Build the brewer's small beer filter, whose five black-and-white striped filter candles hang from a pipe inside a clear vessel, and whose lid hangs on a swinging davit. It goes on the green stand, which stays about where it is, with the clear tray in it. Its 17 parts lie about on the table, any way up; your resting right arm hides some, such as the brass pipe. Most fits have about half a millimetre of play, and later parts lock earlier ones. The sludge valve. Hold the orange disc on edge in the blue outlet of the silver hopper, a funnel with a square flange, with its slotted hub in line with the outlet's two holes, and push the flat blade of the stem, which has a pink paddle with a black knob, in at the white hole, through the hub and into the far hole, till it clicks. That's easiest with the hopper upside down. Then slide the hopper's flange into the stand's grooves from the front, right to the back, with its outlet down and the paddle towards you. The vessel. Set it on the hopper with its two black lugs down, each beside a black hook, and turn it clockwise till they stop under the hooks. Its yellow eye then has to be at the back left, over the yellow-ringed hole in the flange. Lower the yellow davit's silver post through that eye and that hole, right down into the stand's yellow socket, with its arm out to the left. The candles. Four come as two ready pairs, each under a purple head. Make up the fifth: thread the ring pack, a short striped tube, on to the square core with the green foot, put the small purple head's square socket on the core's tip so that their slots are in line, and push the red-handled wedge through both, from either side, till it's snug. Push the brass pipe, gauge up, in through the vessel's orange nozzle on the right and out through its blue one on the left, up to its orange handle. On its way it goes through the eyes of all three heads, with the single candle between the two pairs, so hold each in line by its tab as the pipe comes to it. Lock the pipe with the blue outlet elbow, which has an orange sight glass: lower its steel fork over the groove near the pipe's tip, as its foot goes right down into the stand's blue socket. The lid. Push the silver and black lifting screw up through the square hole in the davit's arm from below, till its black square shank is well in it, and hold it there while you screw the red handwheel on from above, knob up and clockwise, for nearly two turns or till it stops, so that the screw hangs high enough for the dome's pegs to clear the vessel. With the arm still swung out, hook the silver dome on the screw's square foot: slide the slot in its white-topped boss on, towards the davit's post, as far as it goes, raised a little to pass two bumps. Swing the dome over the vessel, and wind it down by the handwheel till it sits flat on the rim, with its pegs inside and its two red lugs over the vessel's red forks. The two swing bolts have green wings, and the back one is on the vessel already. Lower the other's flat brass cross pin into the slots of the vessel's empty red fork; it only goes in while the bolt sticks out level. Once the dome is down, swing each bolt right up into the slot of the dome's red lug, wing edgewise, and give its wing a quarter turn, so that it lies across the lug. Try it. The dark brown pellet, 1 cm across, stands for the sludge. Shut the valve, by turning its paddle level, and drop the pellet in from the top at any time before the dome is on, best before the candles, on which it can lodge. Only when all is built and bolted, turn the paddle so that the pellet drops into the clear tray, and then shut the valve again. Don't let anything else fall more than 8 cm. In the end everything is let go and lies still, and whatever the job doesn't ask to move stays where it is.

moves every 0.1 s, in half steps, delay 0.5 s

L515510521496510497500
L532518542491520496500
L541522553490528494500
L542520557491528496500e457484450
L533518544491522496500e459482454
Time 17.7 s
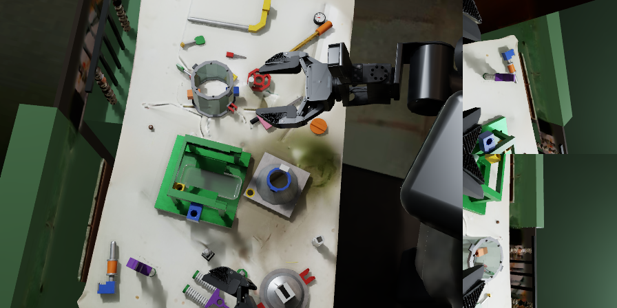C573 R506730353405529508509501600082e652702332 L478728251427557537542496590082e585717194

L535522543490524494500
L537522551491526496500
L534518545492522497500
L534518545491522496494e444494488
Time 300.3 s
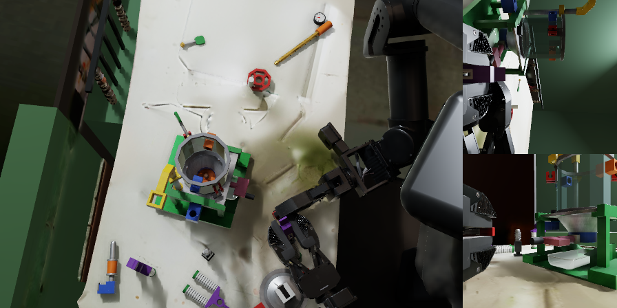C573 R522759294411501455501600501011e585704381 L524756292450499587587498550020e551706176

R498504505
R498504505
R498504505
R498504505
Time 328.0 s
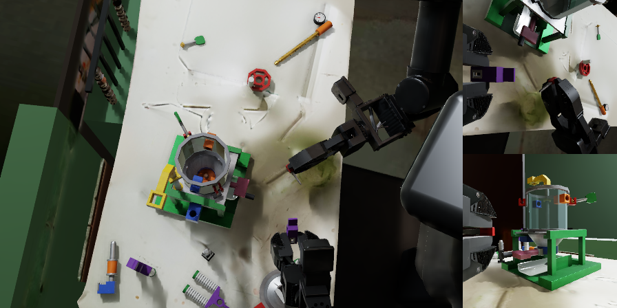C573 R529750318411502455502600501011e599685397 L529748282493571570600503507019e535672159

L516510483526478503490
L515508486528478502490
L515506486529480503490
L516506487529480503490
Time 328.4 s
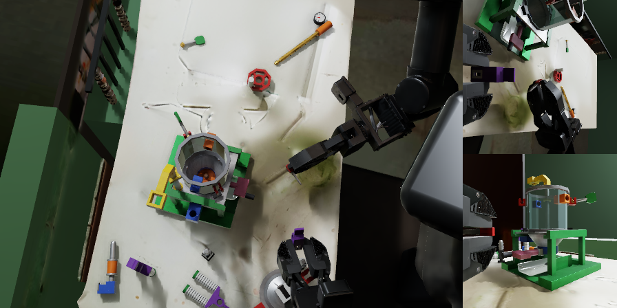C573 R529750318411502455502600501011e599685397 L531745278482548586598508516019e545666152

L516506487529478503490
L514506488527478504490
L514506488527480504490e534570532
L509512495517488503490e530552523
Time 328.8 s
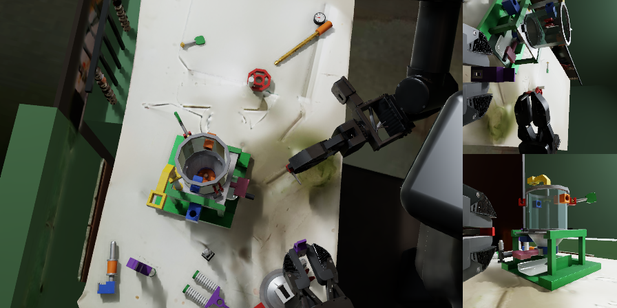C573 R529750318411502455502600501011e599685397 L532745275467531589594507532019e547671153

L504520498507494501490
L497516499
L500514500
L500512500503498501490
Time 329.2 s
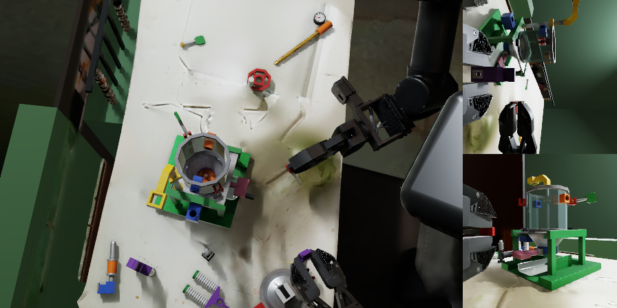C573 R529750318411502455502600501011e599685397 L534745271450508587587501550019e550685159

L499512503
L499512503503498501490
L498506501
hold
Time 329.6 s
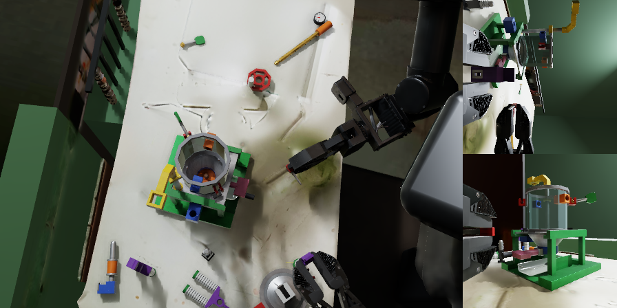C573 R529750318411502455502600501011e599685397 L535748270447502585585499553019e554692162

hold
hold
hold
hold
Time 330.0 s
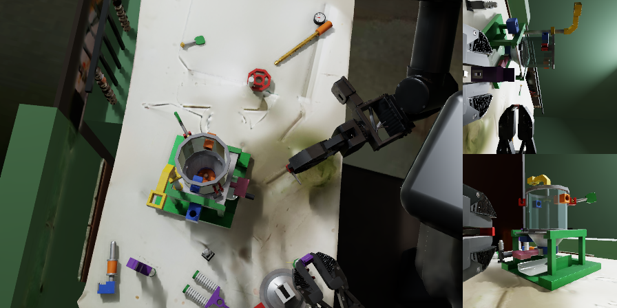C573 R529750318411502455502600501011e599685397 L535750270446501584584499554019e554695164

hold
L500500500500504500490
L500502500500508500490
L496504497500508500490
L498504496500510500490
L498504496500510500490
L497506495498508501490
L498506496498510501490
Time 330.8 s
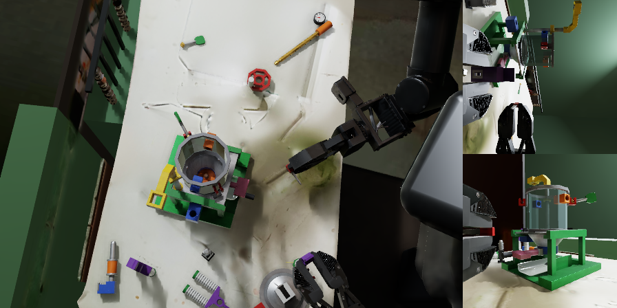C573 R529750318411502455502600501011e599685397 L535750271448500585585499552019e554695164

L498506496500510500490
L495504496500508500490
L498504496500510500490
L498508496500506500490
